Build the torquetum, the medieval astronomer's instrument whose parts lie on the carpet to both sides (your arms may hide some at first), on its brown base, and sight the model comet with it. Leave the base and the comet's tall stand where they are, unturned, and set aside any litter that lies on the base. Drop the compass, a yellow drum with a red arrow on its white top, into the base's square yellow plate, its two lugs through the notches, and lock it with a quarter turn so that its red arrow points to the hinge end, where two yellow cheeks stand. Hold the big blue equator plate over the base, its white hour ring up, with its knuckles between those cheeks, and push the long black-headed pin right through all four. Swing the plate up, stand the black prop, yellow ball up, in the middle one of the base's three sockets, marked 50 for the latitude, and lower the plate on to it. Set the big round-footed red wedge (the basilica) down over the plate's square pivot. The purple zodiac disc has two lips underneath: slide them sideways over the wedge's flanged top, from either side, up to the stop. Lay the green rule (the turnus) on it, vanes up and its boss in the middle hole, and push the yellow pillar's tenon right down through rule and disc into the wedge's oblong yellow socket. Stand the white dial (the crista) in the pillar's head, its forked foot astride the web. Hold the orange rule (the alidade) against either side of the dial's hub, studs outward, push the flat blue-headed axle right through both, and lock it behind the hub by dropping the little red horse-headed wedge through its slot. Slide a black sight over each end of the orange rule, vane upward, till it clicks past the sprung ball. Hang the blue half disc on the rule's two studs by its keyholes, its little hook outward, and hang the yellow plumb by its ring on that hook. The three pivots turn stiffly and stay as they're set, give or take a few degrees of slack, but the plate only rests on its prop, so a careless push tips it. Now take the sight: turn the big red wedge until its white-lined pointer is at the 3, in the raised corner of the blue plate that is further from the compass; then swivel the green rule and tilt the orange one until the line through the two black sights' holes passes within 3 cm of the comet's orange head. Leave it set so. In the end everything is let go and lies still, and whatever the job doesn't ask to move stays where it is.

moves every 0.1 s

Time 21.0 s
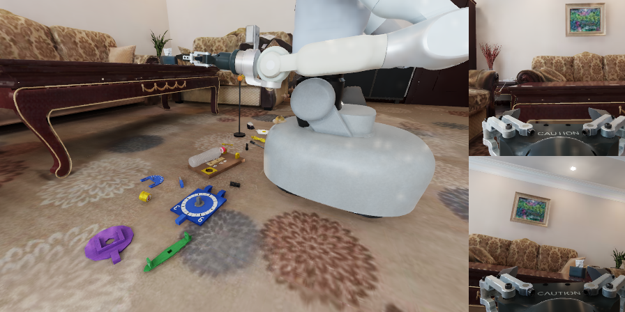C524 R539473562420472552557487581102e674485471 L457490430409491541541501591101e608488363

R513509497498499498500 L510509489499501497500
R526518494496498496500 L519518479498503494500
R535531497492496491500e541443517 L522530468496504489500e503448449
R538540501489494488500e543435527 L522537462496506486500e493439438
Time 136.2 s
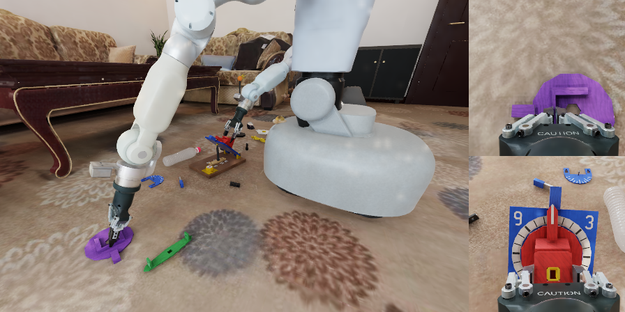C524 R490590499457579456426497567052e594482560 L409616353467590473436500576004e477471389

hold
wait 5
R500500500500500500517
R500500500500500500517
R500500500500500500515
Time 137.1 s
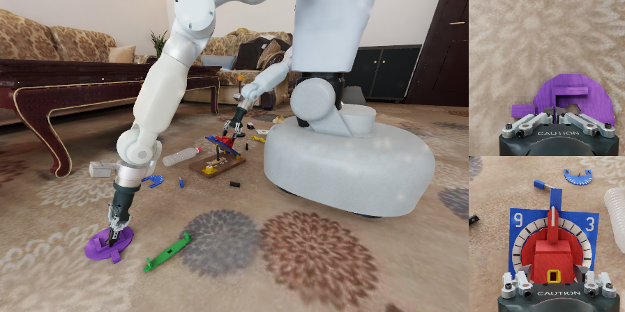C524 R489590499457579456426497567065e594482560 L409616353467590473436500576004e477471389

R501501502500500500505
R501501502
R501501503
R501501502
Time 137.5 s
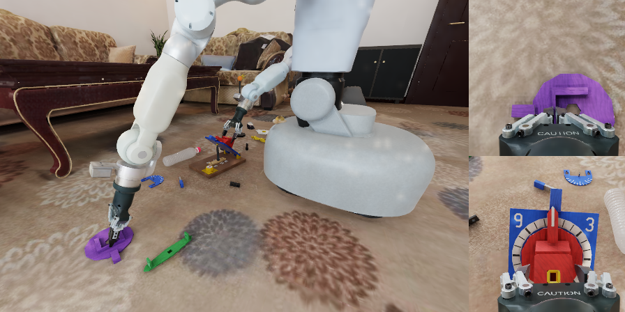C524 R489589499457578455425497567067e595482560 L409616353467590473436500576004e477471389

R506493506
R510485510
R511478513
R510474511
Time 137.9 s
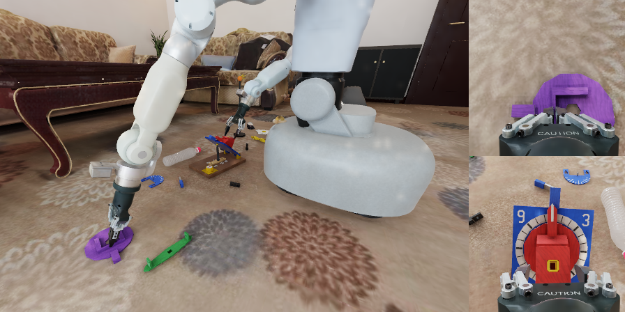C524 R494584503457579456426497567067e599478563 L409616353467590473436500576004e477471389

R505483506
R501493500
R500498497
R500499499
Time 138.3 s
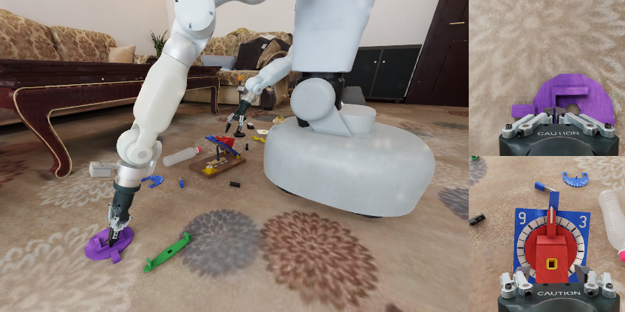C524 R495581504457579456426497567067e602476565 L409616353467590473436500576004e477470389

R499499499
hold
R503483501493507498472 L504491507502499500496
R507468503486513496472 L509481515505499499496
R513457509477519493481 L516473529511498496496
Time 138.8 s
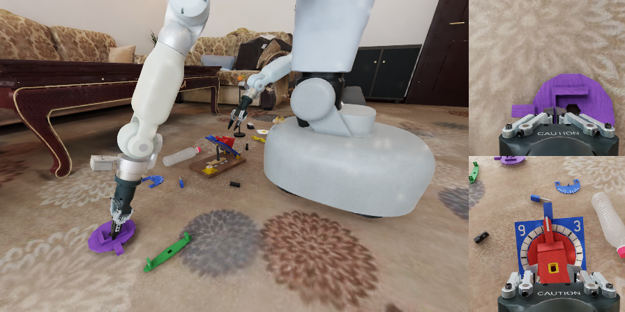C524 R497572505454573450436512576043e608474567 L411611358468592478435496576004e473461388

R518452508469524490495 L524471539516497493496
R520453512467525488500 L527470546517497493496
R521455510466522487500e542491499 L528470547517497493496
R520456509465519486500e535492498 L530472549516497492496
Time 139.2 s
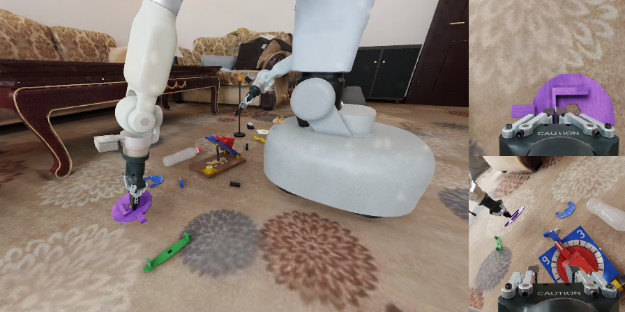C524 R505551508446552434470561573041e625469568 L421599376479598500431485571004e470442382

R519458509464518484500 L528471548515497493496e498464493
R516463507465516482500 L528472550515497493496e500468495
R515467505465513482500 L528472548514497492496
R507477498470509485500 L528472548514497492496
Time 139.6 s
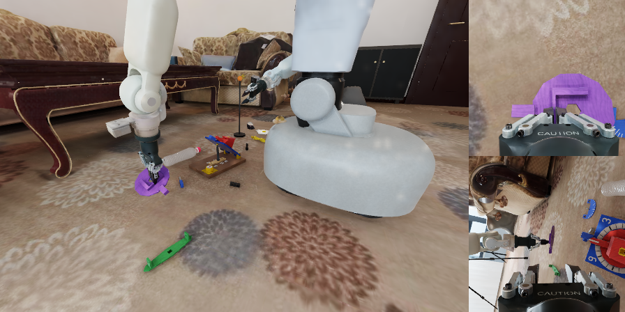C524 R511535509440528425502594533041e633466567 L432588396489597520426479564004e470429378

R500488494477506487500 L527472549514497492496
R498495494488503493500e491497504 L527473550514497492496
Re491491507 L526472551513498492496
R501502501 L527472551513498492496
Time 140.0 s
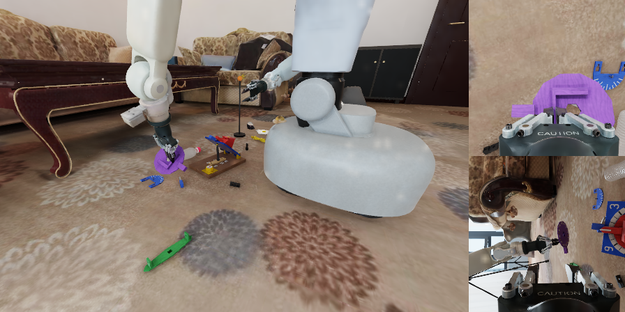C524 R510532507439521423511598518041e631465568 L442578413498594535421477557004e472423373

L526472552514498492496
L528473550513498491496
Re493492505 L527474550513498491496e506500485
Re492490507 L526473551513498491496e506505484
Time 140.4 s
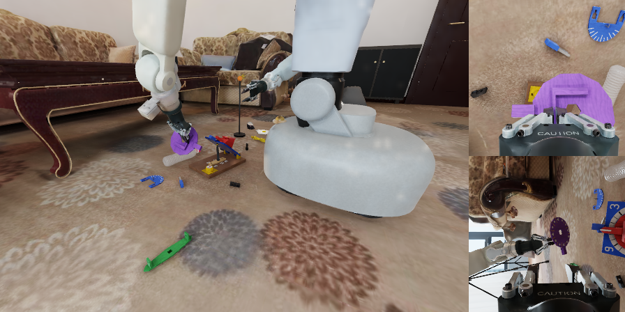C524 R510532507439521423511598518041e630464569 L454566436509583554416477549004e473421369

L527474550513498490496
L529474551513499490496
L529475550512499490496
Re492490506 L529476550512499490496e501515494
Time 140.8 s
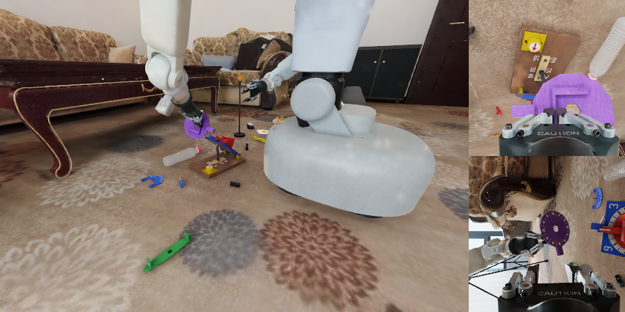C524 R510533507440521423512598518041e629463570 L465555457519570569412481543004e473424368

Re491489506 L529476551513499489496e501521493
L528476550513499488496
L529476550513500489496
L528477551513500488496e497526507
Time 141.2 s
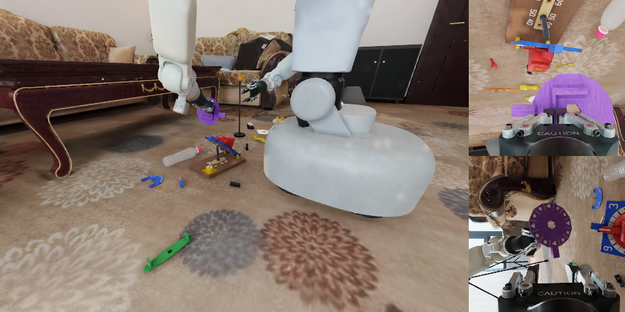C524 R510533507440521423512598518041e627460571 L477545478529552581409489540004e472432371

L529479550513500487496e499533506
Re492491505 L525481549514500487496
Re491490505 L526482548514501486496
L520492537510501489496e502539514
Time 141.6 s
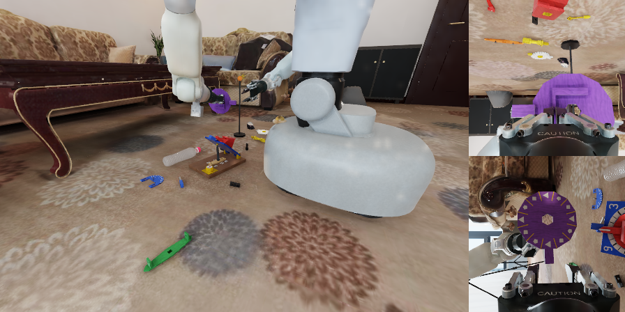C524 R510533507440521423512598518041e626458572 L489537498538528588408500539004e471444377

L515500528508501493496e507540506
L505502514504500496496
L500501505
L496500501
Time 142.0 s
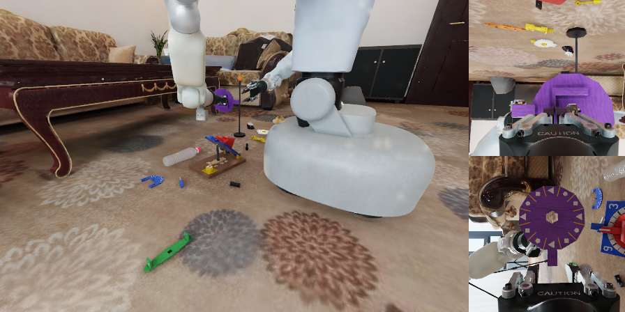C524 R510533507440521423512598518041e625458572 L491538503540522589408502540004e473453378

hold
hold
hold
R494503492
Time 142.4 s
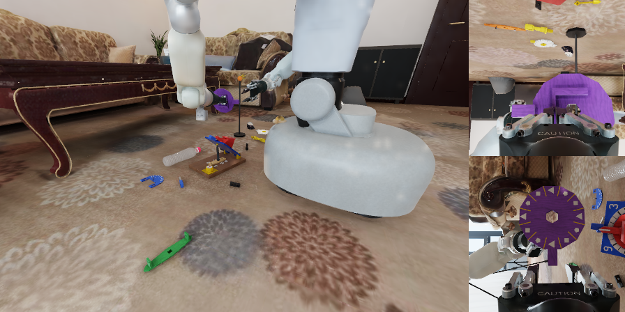C524 R510533508439522424512598518041e625458572 L491538503539522589408502540004e473453378

R489505484
R491504484
R493503486
R493504488
